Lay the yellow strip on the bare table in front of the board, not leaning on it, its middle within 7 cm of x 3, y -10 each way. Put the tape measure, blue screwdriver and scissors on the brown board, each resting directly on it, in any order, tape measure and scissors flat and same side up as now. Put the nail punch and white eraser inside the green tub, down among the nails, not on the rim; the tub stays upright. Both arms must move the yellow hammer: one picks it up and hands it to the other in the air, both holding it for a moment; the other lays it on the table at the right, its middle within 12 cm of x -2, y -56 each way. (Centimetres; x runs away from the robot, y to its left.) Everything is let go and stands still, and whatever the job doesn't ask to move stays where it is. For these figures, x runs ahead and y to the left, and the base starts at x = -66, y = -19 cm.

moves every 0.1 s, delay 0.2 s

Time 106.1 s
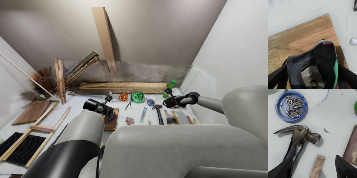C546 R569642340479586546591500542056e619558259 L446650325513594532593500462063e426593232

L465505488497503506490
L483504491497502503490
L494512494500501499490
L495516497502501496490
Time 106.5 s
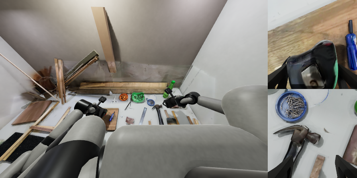C546 R569642340479586546591500542056e619558259 L433650322507595530592506460063e419585230

L494520494501501496490
L492514496501501498490
L495510498501501498490e497494498
L496508498e496494499
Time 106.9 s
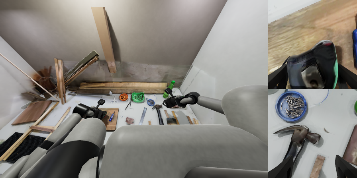C546 R569642340479586546591500542056e619558259 L431656321512594532592502460063e419585228

L496507497501501499490
L497506498
L498508497
L500507498
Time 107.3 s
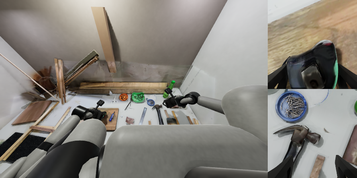C546 R569642340479586546591500542056e619558259 L430659321514593534592501460063e419584227

L501505499
L499501501500501500527
L498499502501501501527
L499499502501501501525
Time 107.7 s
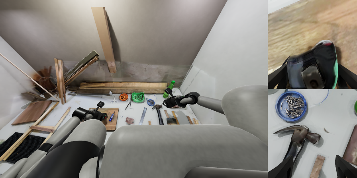C546 R569642340479586546591500542056e619558259 L430662320515593533592500460063e419584227

L499499501500501500506
hold
hold
hold
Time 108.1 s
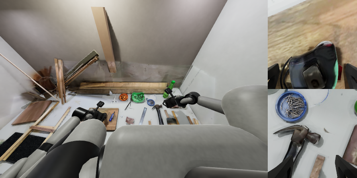C546 R569642340479586546591500542056e619558259 L430661321515593534592500460088e419584227

hold
hold
hold
hold
